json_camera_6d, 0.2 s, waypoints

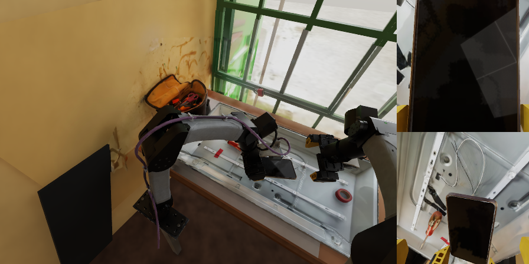R 383 96 619, -12 37 92, -7 92 -38, 92. L 220 125 699, 41 62 67, -3 74 -67, 89. Camera 722, 0 -66 -75
{"right": {"position": [0.383, 0.096, 0.619], "rotation": [0.990, 0.108, 0.088, -0.067, 0.923, -0.379], "gripper": 0.092}, "left": {"position": [0.220, 0.125, 0.699], "rotation": [0.911, -0.258, -0.321, -0.027, 0.741, -0.670], "gripper": 0.089}}

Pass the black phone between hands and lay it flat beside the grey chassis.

{"right": {"position": [0.382, 0.108, 0.632], "rotation": [0.989, 0.130, 0.076, -0.085, 0.895, -0.437], "gripper": 0.093}, "left": {"position": [0.256, 0.114, 0.683], "rotation": [0.872, -0.292, -0.393, -0.046, 0.750, -0.659], "gripper": 0.049}}
